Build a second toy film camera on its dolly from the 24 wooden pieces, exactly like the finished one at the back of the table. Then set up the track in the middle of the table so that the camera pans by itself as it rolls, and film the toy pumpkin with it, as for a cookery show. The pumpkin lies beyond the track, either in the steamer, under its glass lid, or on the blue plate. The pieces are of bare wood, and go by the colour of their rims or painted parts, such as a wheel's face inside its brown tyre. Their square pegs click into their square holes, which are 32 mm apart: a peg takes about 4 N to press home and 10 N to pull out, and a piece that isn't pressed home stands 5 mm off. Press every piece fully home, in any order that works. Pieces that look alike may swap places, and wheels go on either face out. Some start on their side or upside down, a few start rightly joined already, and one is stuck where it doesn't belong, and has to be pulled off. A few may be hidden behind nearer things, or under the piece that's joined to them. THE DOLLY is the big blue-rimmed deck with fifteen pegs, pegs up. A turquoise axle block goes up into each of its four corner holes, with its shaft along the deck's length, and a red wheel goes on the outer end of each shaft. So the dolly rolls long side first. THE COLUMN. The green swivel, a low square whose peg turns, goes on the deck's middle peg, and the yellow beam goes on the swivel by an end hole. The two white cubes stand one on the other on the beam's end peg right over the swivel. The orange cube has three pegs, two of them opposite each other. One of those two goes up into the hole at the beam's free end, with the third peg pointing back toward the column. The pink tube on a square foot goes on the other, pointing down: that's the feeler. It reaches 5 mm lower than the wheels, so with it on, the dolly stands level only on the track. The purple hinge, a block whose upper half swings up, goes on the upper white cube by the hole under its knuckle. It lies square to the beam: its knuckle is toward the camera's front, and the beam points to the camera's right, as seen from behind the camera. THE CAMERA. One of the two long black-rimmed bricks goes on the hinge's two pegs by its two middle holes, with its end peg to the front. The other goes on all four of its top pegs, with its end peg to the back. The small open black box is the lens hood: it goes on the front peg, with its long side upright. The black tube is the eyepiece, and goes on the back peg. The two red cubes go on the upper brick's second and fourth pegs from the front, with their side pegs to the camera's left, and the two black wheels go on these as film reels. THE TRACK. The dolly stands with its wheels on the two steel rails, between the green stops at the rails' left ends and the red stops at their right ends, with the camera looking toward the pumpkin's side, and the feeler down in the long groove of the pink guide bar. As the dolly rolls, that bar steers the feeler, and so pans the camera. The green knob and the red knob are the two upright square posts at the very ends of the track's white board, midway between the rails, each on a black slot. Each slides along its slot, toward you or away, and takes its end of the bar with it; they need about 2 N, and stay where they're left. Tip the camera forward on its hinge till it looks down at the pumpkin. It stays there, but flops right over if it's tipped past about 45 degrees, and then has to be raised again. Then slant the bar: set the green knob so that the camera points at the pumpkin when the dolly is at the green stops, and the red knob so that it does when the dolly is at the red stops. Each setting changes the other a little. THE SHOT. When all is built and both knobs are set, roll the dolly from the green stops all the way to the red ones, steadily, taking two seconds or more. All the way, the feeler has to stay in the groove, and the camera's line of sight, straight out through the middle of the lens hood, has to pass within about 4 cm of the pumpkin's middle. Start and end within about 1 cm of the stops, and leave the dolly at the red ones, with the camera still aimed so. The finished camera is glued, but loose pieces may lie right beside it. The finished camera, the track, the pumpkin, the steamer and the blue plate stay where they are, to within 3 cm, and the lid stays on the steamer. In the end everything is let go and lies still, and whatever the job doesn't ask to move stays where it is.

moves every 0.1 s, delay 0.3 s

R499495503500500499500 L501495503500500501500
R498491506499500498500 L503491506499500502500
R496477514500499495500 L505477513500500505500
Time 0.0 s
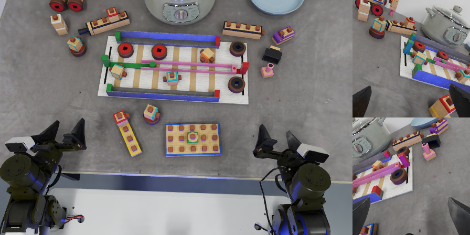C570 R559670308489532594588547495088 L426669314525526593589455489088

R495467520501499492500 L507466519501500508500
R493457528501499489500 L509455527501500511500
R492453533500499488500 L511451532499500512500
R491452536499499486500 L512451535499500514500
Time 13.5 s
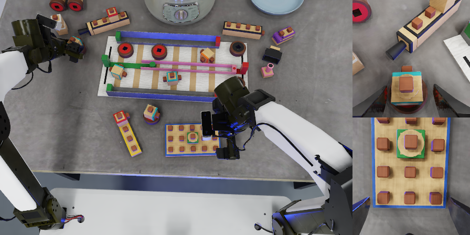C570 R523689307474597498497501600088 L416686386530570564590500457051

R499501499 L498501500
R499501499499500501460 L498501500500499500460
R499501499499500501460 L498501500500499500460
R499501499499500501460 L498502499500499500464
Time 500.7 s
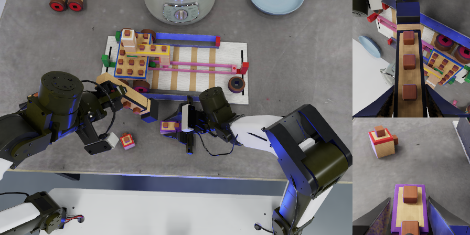C570 R486693315414551503504500600039 L466636318545566560419559495031

R505497501 L511518493482491491490
R507495501 L512518493481490491490
R512492501 L512518492481490491490
R517490501 L512518492481490491490
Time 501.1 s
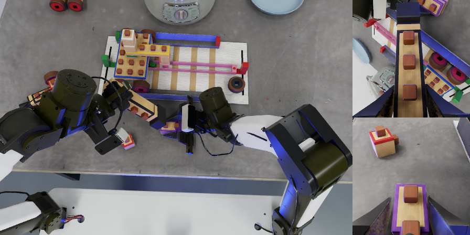C570 R486693315414551503504501600039 L469641316544573552426562476031

R522488501 L512517492481490491490
R524486500 L512517492481490491490
R527484499501500499500 L512517493481490491490
R529484498 L512517493481491491490
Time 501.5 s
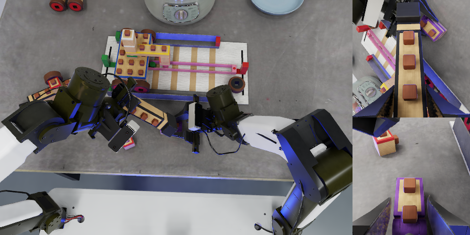C570 R491690315414551503504501600039 L473648314546579540437561452031

R531483498501503497500 L512518493482491491490
R532482497501506496500 L512517492482491491490
R522488498501505496500 L508513494487494494490
R524489499501507494500 L508511495489494494490
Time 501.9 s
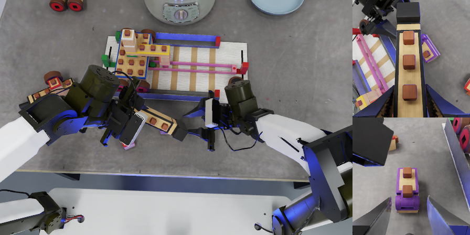C570 R500684316414551505505500600039 L477653312549582529448554434031

R530486500501510492500 L509513495487494494490
R529485501502511493500 L508513494487494494490
R529486499501511492500 L508513494487494494490
R532484499501513491500 L509513494487494493490
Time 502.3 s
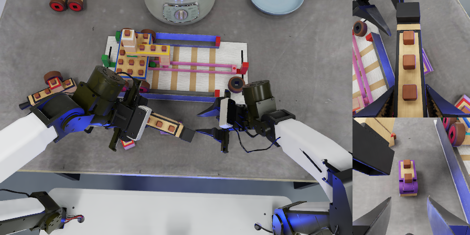C570 R511677314417555512514499599039 L480658310554582519461544419031

R530485500501512491500 L509513494487495494490
R530485501501512492500 L510514493485494493490
R531484500501512492500 L511516493483492492490
R521489500501508494500 L508512494488494494490
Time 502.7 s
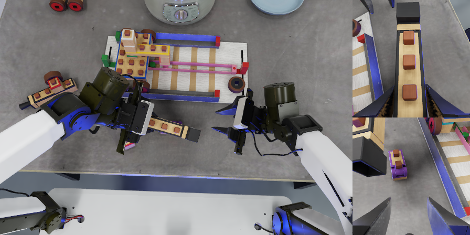C570 R522670314425562525528495596039 L483662308558581511471533410031

R514494500501505495500 L509511494488494494490
R513494500501504496500 L511514494485493492490
R510494501502503497500 L510519493484493492490
R505497501502502498500 L508517494487495493490
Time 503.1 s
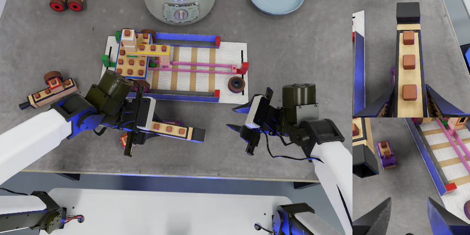C570 R530665313433567533539493592039 L486666307563578503482519404031

R503499501 L507512496491497495490
R503499502 L505510497494498496490
R502499502 L503510497496499497490
R502498502 L502510497497500498490
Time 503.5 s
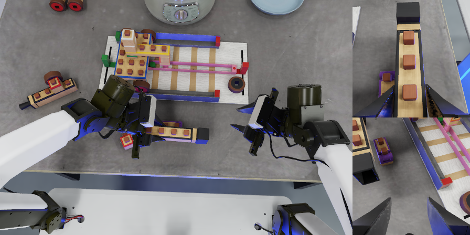C570 R532664313436568535541492591039 L488672305568573497491504400031

R502498502 L502510497497500499490
R502499502 L502508497
R502498502 L501508496
R502498502 L500509497
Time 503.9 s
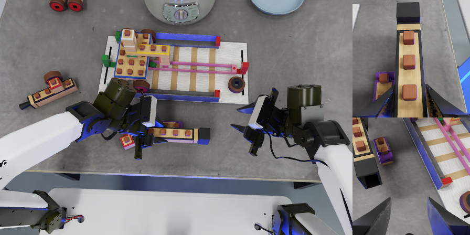C570 R532664313436568535541492591039 L490675305570571496495499400031

R502498502 L500507497
R502498502 L501504497
R502498502 L501503497
R502499502 L500503497
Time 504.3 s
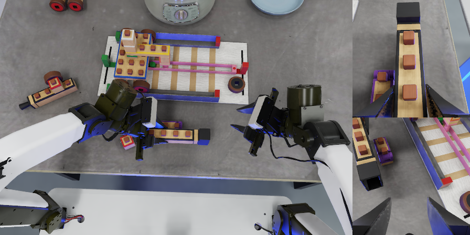C570 R532664313436568535541492591039 L490678305570571496495498400031

R501499501 L500503497
L500503496
L500503496
L500503496
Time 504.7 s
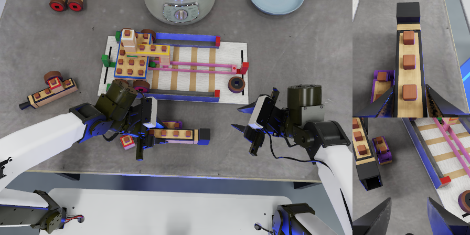C570 R533664313437568536542491590039 L490678305570571496495499400031

L500503497
L500503497
L500502498
L500502498
L500502497
L500502497
L500502498
L501501498
L501501498
L500501498
hold
L500501498
L500501498
L501501498
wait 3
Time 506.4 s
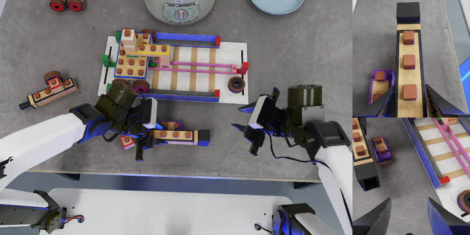C570 R533664313437568537542490590039 L490678304571571495495498400031

L500501502
L500501505
L500500511
L501498517
L500498511
L500499509
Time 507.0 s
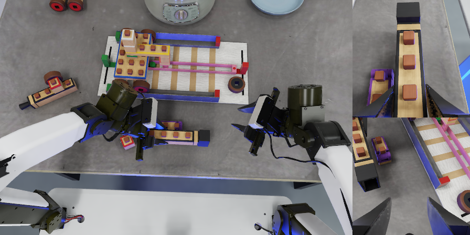C570 R533664313437568537542490590039 L490679305570571494494497400031

L501499510501501499490
L500499511
L500499509
L501499508
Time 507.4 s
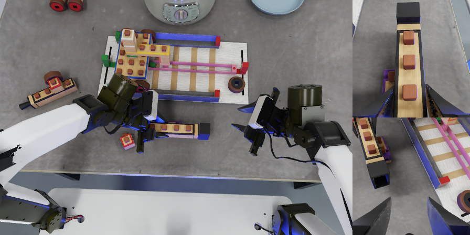C570 R533664313437568537542490590039 L490679310571570494494497400031

L501501507
L501502507
L500502505
L500502503
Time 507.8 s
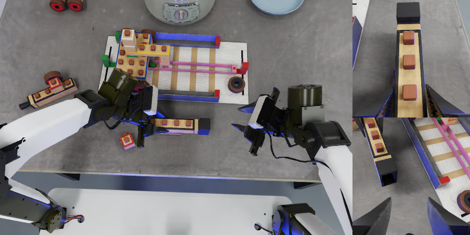C570 R533664313437568537542490590039 L490679313571570495494498400031

L501500502
L501499502
hold
hold
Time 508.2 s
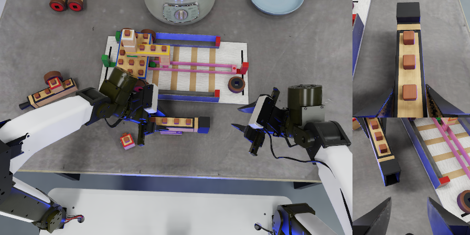C570 R533664313437568537542490590039 L490680315571570495494498400031

hold
hold
hold
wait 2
L500501500
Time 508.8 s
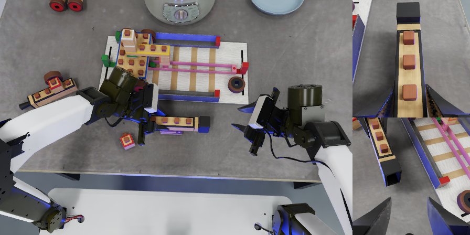C570 R533664313437568537542490590039 L491680315571570495494498400031

L499502500
L499503500
L499504499
L499504499500500501490
L498505499
L498504499
L498504499
L499504498
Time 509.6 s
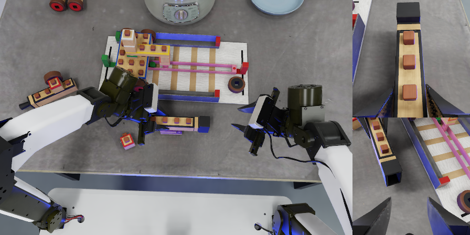C570 R533664313437568537542490590039 L490681315571570495494499400031

L499503498
L499503499
L500503501
L499503502
L497502503
L496500501
L496501499
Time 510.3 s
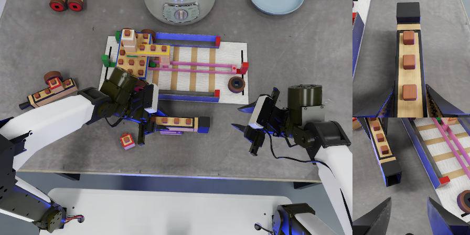C570 R533664313437568537542490590039 L490682315571570494494498400031

L497501497
L498500495
L499501495
L501501495
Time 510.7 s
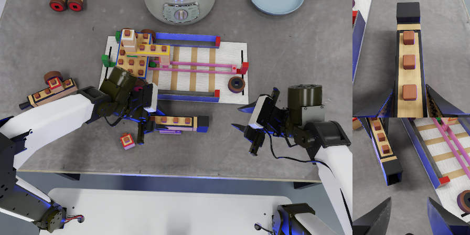C570 R533664313437568537542490590039 L490682316571570495494498400031

L502501497
L503500500
L501500502
L499501502
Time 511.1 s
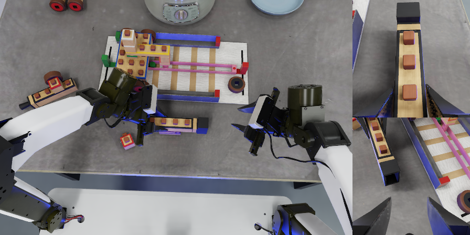C570 R533664313437568537542490590039 L489682315571570494494498400031

L497504501500499502490
L496507500500498503490
L494510499499498504490
L493512499499498505490
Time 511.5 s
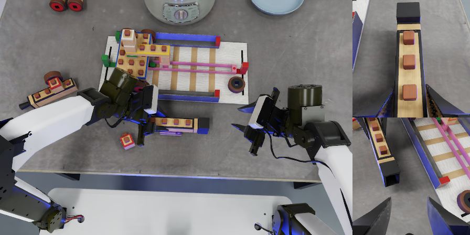C570 R533664313437568537542490590039 L490682315571570494493498400031

L492514498498498506490
L491517497498497507490
L489520497498497508490
L487522497497496510490
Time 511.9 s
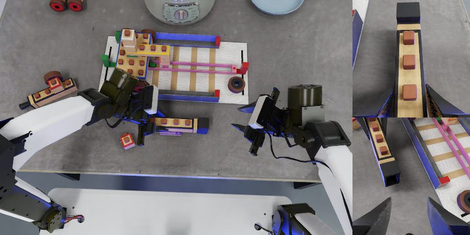C570 R533664313437568537542490590039 L490682315571570494494498400031

L486525496497496511490
L484527496497496512490
L483528496497495513490
L482529495496495514490
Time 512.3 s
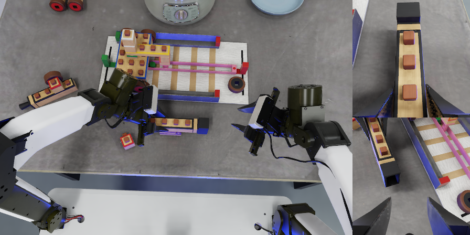C570 R533664313437568537542490590039 L490683315571570494494498400031

L480533495496495515490
L479535494495494516490
L500500500500500500490
L500500500
L498506498
L498506498
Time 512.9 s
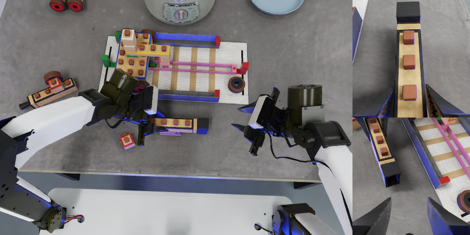C570 R533664313437568537542490590039 L490683315571570494494498400031

L498503498
L499500498
L500492499499500500490
L501484500
L499476502500498499490
L497472503500496499490
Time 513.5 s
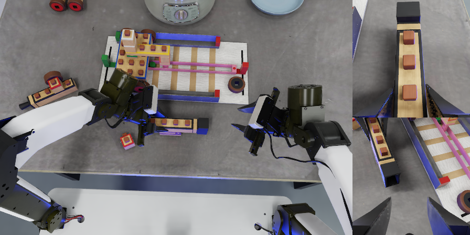C570 R533664313437568537542490590039 L490683315571570493494497400031

L493471508499491500490
L490471513499487500490
L485472519500482501490
L483472522500478501490
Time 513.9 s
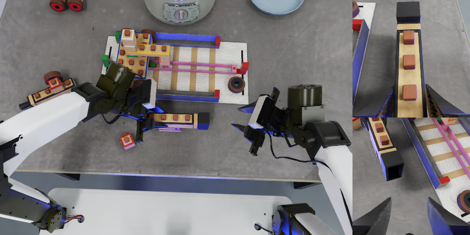C570 R533664313437568537542490590039 L490674316572570495497497400031

L482473524500477501490
L481473525500476501490
L481474525500476501490
L481474526500476501490
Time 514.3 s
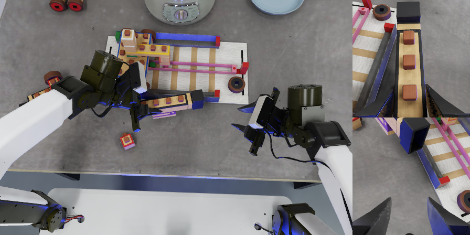C570 R533664313437568537542490590039 L485664323571570511519497402031

L481474526500476501490
L480475526500476501490
L479476525500476500490
L479477525501475500490
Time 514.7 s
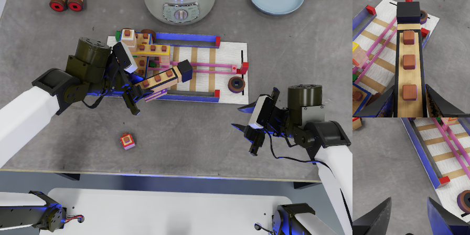C570 R533664313437568537542490590039 L479654332564571531545497411031

L479478525501475501490
L479478526501475501490
L479480526501475500490
L478482526501475501490
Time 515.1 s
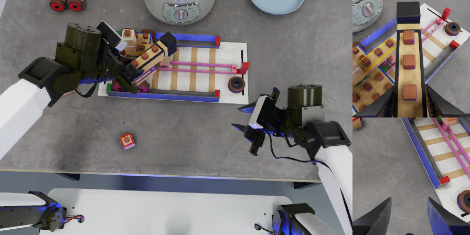C570 R533664313437568537542490590039 L472646341552571547569498427031

L477482525501475501490
L477483525501475501490
L477485524501476500490
L479486521502478501490
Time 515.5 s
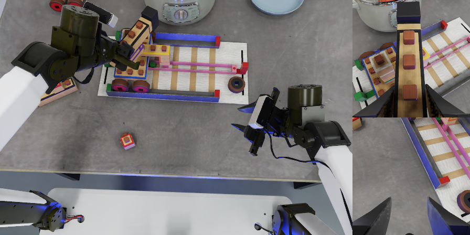C570 R533664313437568537542490590039 L467638350536571560586499449031

L483489516502482501490
L485493514502484501490
L487496513501486501490
L487497512502487501490
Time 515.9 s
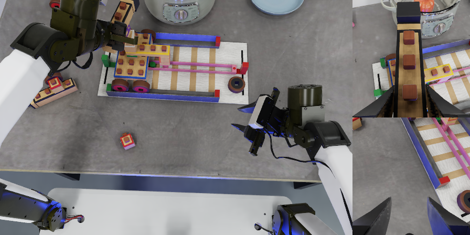C570 R533664313437568537542490590039 L461634359520571567596499473031

L489499508502490501490
L491501507502492501490
L492502507502493501490
L493501506503494501490
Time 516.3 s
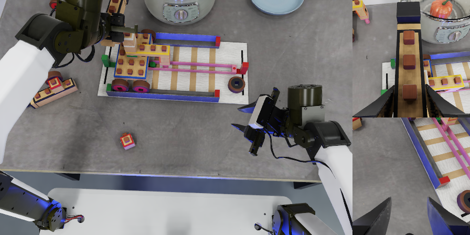C570 R533664313437568537542490590039 L458633362511572569599499485031

L494501505503495501490
L494503504503496501490
L494501503503497502490
L495497503503497502490
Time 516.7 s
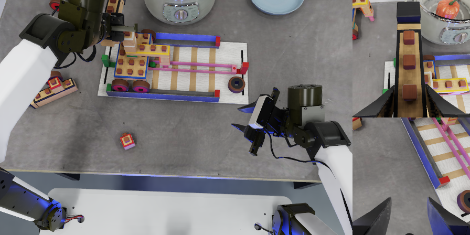C570 R533664313437568537542490590039 L457635363508572569599499490031

L495494503504497501490
L495494503503497501490
L495494503503497501490
L495495503503497501490
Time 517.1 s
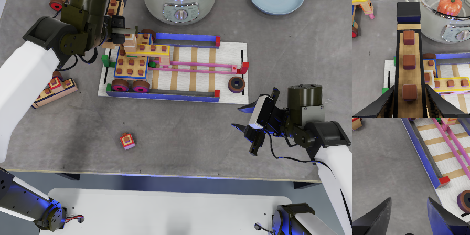C570 R533664313437568537542490590039 L457637363508573568599499490031

L495495503503497501490
L495494503503497501490
L495494503503497501490
L495495503503497501490
L495495503503497501490
L495495503503497501490
L495495503503497501490
L496494503503497501490
L496496502502498501490
L498497501
L498497500
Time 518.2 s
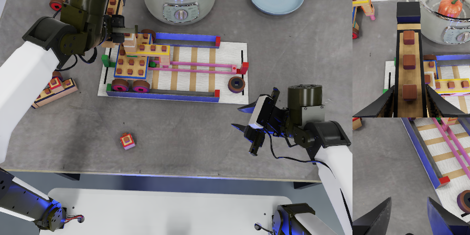C570 R533664313437568537542490590039 L457637364507572569600499491031

L498497500
L499497501
L499498501
L498498501
L498498501
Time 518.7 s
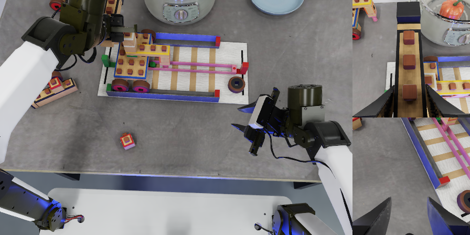C570 R533664313437568537542490590039 L456636364506571570600500492031

L499498501
L499498501
L499498501
L499498501
L501498500
L504498500
L509499500
L512500500
L511501500500498501490
L506501500
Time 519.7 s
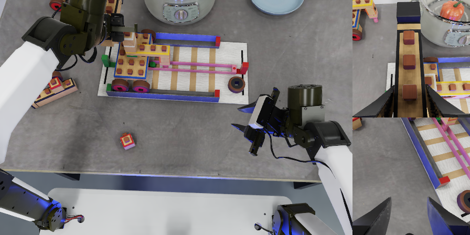C570 R533664313437568537542490590039 L457636364506571571600500492031

L505502499
L505502499
L507503500
L505503500
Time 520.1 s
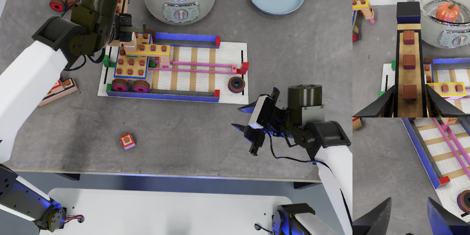C570 R533664313437568537542490590039 L461636364505570571600500493031

L503503500
L502503500
L501502500
hold
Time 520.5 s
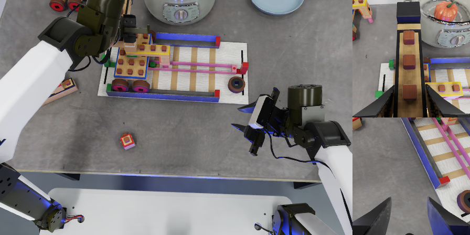C570 R533664313437568537542490590039 L463636364505570571600500493031

hold
hold
hold
hold
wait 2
